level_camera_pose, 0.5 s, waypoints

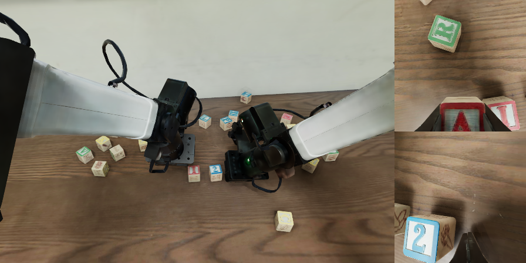R 75 473 390, -41 82 41, 91 32 26, 0. L -58 424 400, 4 86 50, 100 -1 -7, 29. Camera 491, -1 65 76, 100 1 0
R519618348459582541591532526000 L486606350504586550600499493029

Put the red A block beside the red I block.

R519618347459582541591532526000 L482604347496584553600500506016
